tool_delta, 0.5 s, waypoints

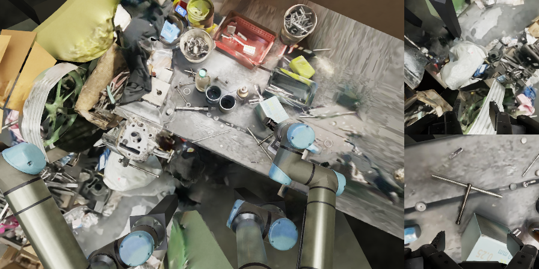R 305 1077 120, 3 98 17, -79 -8 60, 87. L -572 842 15, 0 100 0, -94 0 -34, 44. Camera 1229, 0 100 9, 100 0 0

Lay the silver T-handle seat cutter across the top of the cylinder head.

R565488584514503531500 L500500500500500500501
